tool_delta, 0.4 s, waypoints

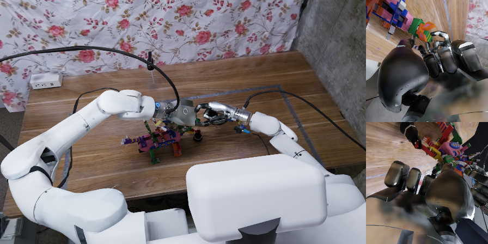R 52 916 730, -88 34 -32, 35 1 -94, 20, tips 3 -157 237, 3 -186 239, 9 -149 145, 31 -152 139, 49 -153 126. L 4 877 670, -2 94 35, 92 -12 36, 16, tips -30 158 224, -29 182 220, -17 158 128, 3 162 122, 21 171 111. Camera 1060, 0 78 62, 100 0 0

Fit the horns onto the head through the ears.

R500500500500500500480t500500500i500500500 L497503497499500501503t500501500i500499500r500500500
